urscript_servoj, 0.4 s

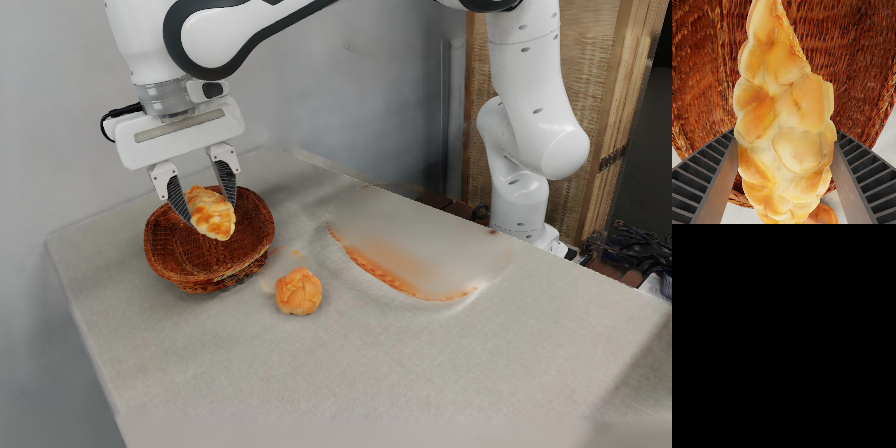R joints -25 10 -3 -95 1 105 115, 550 -284 106, 0 -1 -100, -99 13 0, 68. Camera 744 398 473, -47 -70 -54, -77 62 -13
servoj([-0.4330, 0.1771, -0.0522, -1.6522, 0.0186, 1.8240, 2.0056])
rq_move(55)

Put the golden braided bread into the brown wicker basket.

servoj([-0.4846, 0.2565, -0.0811, -1.6011, 0.0426, 1.8552, 1.9057])
rq_move(76)
